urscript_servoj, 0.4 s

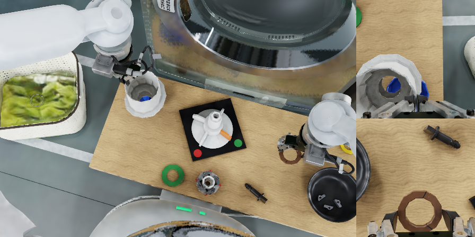R joints 27 40 -87 99 -31 30 -54, 420 -230 253, 1 0 -100, 1 100 0, 62. L joints -47 -38 96 -98 18 -43 58, 457 260 373, 0 1 -100, 3 100 1, 3. Camera 105 22 1264, 31 8 -95, 26 -97 0
servoj([0.4703, 0.7059, -1.5218, 1.7233, -0.5471, 0.5296, -0.9410]) # right
rq_move(92) # right
servoj([-0.8225, -0.6687, 1.6683, -1.7096, 0.3131, -0.7554, 1.0063]) # left
rq_move(247) # left

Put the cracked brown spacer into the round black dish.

servoj([0.4534, 0.5982, -1.5513, 1.7214, -0.6553, 0.5886, -0.8479]) # right
rq_move(116) # right
rq_move(255) # left
